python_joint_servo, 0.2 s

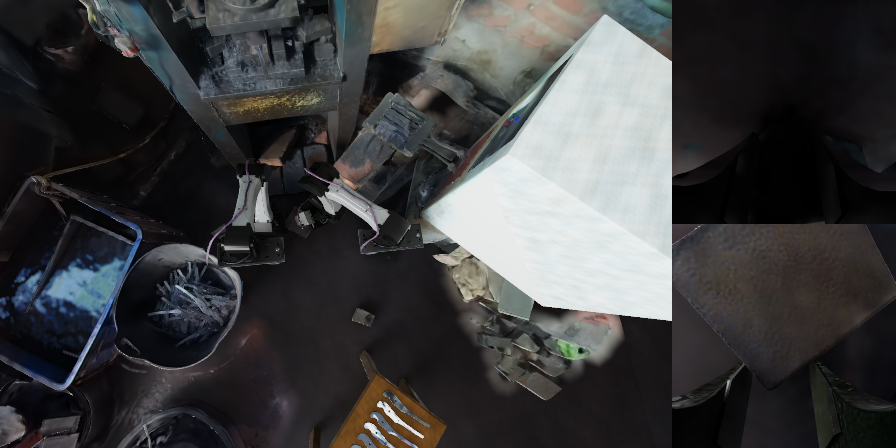R joints 47 186 66 58 -27 -56, 169 31 73, -5 62 -78, 94 29 17, 46. L joints -5 202 63 64 4 -92, 173 167 23, 24 -9 -97, 97 -5 25, 45. Camera -92 -2 1323, 18 -6 -98, -10 -99 4
right.servo_j([0.826, 3.245, 1.146, 1.020, -0.477, -0.977])
right.gripper.move(0.046)
left.servo_j([-0.084, 3.532, 1.092, 1.123, 0.064, -1.611])
left.gripper.move(0.045)

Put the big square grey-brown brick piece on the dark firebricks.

right.servo_j([0.828, 3.216, 1.142, 1.078, -0.502, -0.977])
right.gripper.move(0.035)
left.servo_j([-0.092, 3.504, 1.050, 1.172, 0.198, -1.615])
left.gripper.move(0.035)
